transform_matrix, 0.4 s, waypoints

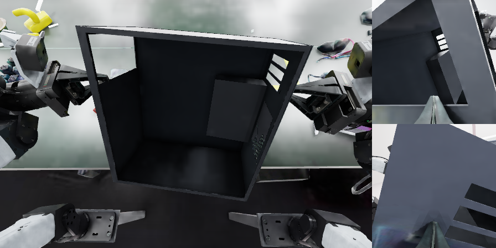R 246 -180 312, 26 97 3, 95 -25 -18, 0. L 280 183 300, 29 -96 3, -94 -28 17, 0. Camera 54 6 554, 45 1 -89, 2 -100 0
right matrix: 0.169 0.951 0.259 0.246 -0.071 -0.250 0.966 -0.180 0.983 -0.182 0.025 0.312; gripper: 0.000
left matrix: 0.160 -0.944 0.287 0.280 0.074 -0.279 -0.958 0.183 0.984 0.174 0.025 0.300; gripper: 0.000

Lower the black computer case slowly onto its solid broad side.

right matrix: 0.315 0.933 0.172 0.285 -0.070 -0.158 0.985 -0.171 0.946 -0.323 0.015 0.309
left matrix: 0.292 -0.949 0.118 0.307 0.043 -0.110 -0.993 0.157 0.956 0.295 0.009 0.304
